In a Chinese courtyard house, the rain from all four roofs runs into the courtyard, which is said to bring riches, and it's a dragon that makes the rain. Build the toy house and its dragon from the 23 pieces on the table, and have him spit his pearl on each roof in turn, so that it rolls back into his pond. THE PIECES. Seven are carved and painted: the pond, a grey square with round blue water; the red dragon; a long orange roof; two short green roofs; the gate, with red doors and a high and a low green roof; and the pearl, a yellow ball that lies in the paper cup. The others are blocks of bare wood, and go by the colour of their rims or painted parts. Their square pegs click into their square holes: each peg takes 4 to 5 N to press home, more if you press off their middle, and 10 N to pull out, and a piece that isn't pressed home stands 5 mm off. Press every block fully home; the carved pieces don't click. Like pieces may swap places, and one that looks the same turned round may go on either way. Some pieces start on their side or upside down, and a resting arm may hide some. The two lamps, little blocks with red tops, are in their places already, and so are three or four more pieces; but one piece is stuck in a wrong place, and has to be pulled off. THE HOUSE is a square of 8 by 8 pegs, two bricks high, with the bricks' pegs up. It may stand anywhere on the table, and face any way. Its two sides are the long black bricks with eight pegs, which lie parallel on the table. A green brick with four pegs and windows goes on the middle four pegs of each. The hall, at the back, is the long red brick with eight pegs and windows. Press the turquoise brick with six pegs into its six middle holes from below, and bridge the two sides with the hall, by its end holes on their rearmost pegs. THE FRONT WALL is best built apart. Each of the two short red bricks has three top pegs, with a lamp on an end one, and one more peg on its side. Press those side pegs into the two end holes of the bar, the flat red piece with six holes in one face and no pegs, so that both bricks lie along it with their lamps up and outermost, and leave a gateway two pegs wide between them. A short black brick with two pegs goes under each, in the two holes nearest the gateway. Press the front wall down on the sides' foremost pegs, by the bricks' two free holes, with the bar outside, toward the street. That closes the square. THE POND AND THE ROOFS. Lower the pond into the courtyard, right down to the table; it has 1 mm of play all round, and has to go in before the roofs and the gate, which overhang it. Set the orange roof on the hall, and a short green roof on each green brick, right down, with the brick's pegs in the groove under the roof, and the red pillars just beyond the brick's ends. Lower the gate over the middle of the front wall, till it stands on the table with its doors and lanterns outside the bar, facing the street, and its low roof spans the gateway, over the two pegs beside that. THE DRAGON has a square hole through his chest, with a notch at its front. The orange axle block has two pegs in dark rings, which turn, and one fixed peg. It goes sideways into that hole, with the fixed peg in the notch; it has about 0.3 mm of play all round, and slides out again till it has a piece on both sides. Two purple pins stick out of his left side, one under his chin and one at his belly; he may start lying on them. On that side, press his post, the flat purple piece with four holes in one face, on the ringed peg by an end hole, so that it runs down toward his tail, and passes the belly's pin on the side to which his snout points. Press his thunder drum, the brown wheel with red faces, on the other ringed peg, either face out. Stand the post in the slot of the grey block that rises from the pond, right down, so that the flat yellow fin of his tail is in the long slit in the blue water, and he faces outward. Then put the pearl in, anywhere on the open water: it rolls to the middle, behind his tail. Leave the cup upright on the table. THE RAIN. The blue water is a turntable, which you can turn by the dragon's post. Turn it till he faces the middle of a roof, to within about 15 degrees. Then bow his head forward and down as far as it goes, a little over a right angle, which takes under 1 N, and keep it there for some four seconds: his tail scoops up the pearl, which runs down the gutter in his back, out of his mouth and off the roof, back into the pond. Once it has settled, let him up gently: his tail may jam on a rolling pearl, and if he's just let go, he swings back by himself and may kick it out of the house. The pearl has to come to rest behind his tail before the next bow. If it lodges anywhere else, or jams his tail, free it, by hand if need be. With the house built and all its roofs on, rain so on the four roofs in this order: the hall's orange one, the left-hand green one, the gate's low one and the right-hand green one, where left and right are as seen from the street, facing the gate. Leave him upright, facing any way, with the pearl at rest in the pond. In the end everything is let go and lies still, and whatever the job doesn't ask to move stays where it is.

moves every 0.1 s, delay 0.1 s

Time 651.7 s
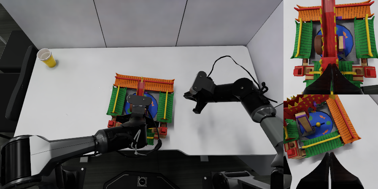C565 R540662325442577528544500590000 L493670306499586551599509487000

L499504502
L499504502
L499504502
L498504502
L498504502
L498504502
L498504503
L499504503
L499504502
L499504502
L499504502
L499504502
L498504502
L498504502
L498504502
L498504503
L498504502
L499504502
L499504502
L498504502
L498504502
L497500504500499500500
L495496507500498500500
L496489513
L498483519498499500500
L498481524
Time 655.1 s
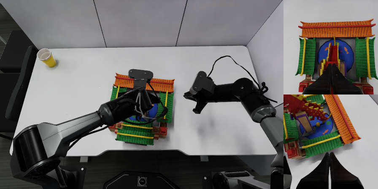C565 R540662325442577528544500590000 L495662325497589546599509489000

L500494516
L500495517
L501495517
L500496517499500499500
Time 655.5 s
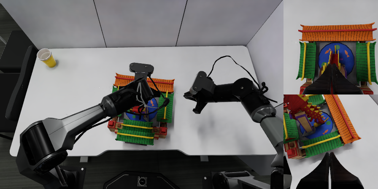C565 R540662325442577528544500590000 L495662330497590544599509489000

L501496517
L500495514500500498500
L500493511501500497500
L499486503504500495500
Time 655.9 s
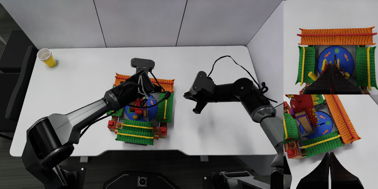C565 R540662325442577528544500590000 L496662333497590543599509489000

L499480497506501494500
L499475493508501492500
L500471492510500491500
L501473493510500491500
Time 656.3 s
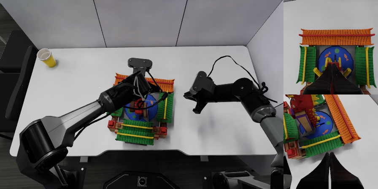C565 R540662325442577528544500590000 L495658331501589547599505489000

L501475494509500492500
L501481497506500494500
L500487500505500496500
L500490502504501497500
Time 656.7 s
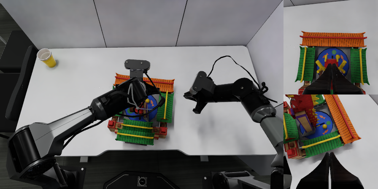C565 R540662325442577528544500590000 L495654329505586551599501490000

L500491503503501497500
L500491503503501497500
L500491503503501497500
L500491503503501497500
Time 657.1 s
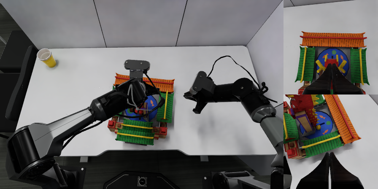C565 R540662325442577528544500590000 L495654329505586551599501489000

L500491503503501498500
L500491503503500498500
L500491503503500498500
L500491503503500498500
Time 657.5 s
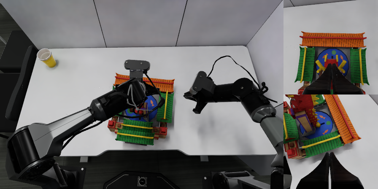C565 R540662325442577528544500590000 L495654329505586552599501489000

L499491503502501498500
L500491502502501498500
L500491502502501498500
L499492502502500497500
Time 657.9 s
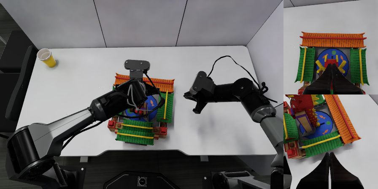C565 R540662325442577528544500590000 L495654329505585552599501489000

L500491502502500497500
L500492502502500498500
L500493503
L500493502
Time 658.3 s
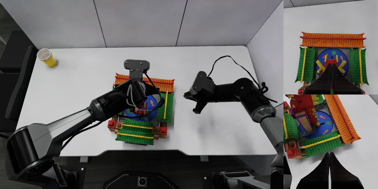C565 R540662325442577528544500590000 L495654329505585552599500489000

L500493502
L500493502
L500493503
L500493503
L500493502
L500494502
R497494499498500500500 L494490504501502499500
R495488499496501500500 L489486506499503500500
R488486498490506497500 L471488509494508503500
R482487494484509495500 L454494511489512506500
R479492493481514492500 L443500509487516506500
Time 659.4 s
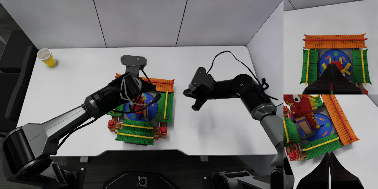C565 R536657326446581525550507586000 L485651333506589546598503481000

R479495493480518490500 L440504505486519504500
R479497496482522489500 L444507499488522500500
R479498498485525488500 L448508496489523498500
R478497501490528489500 L455508493493524494500
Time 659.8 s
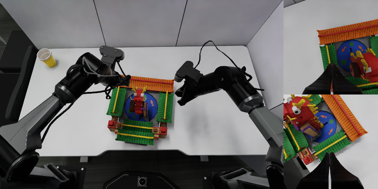C565 R528656325461590519570516570000 L465653335513594531592501460000

R477495504494529490500 L461507493496525492500
R475492505498531492500 L467507492501524489500
R473491506501532494500 L472507494505523488500
R470489507504533497500 L476509496510521487500
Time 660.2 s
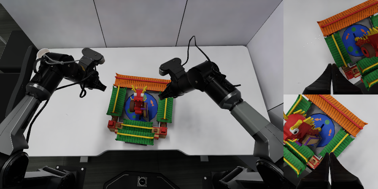C565 R518654326476594526590511543000 L452657332529593523579491439000

R467487507507534499500 L478510498513519487500
R463486506510534503500 L478510501517516488500
R461485505512534506500 L477510502519513489500
R463488505512530508500 L479509504520508492500
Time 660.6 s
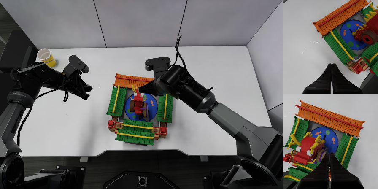C565 R507651328486590540599510513000 L445661331544585528567490426000

R466491504512526509500 L481508505519505494500
R477498505509518506500 L486506505514502496500
R485502506506512503500 L490505504510500498500
R493502505503506501500 L495502503506499499500
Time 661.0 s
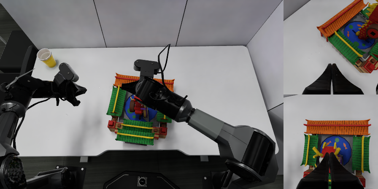C565 R497650329490585552598517491000 L440665332550578537562498422000

R498499504503503501500 L498500502504499499500
R500497502 L499498502503499499500
R500496502 L499497502
R500496501 L499497502
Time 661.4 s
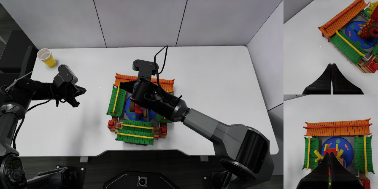C565 R497651330491585552598517489000 L440666332550578539562499422000

R500497501 L499497501
R500497501 L499497501
R500496501 L499497501
R500497501 L500497502
R499497501 L500498502
R500497501 L500498501
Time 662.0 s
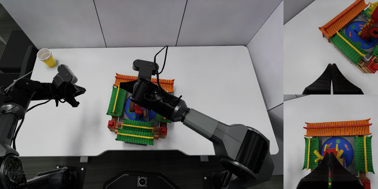C565 R497651330491585552598517488000 L439665333550577540562500422000

R500496501
R499497500
R500497501
R500496501
R500497501
R499497501
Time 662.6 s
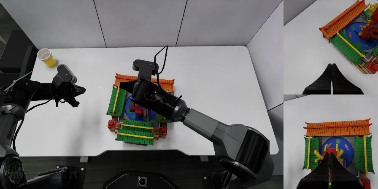C565 R497651330491585552598517488000 L439665333550577540563500422000

R500497501
R500497501
R500497501
R500497501
R500497501
